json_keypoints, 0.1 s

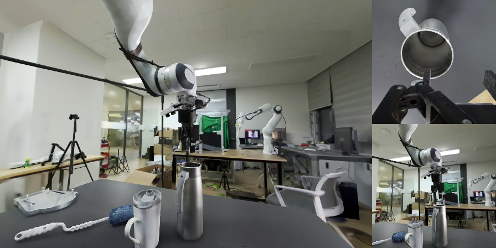R 680 -64 277, 0 -3 -100, 63 77 -2, 73. Camera 190 -279 344, 91 42 8, 42 -91 1
{"arm": {"points": [679.7, -59.8, 397.3, 650.7, -99.5, 278.5, 709.3, -27.7, 276.3]}}

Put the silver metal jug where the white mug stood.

{"arm": {"points": [671.2, -57.3, 431.9, 635.1, -101.6, 313.2, 703.6, -17.7, 310.5]}}
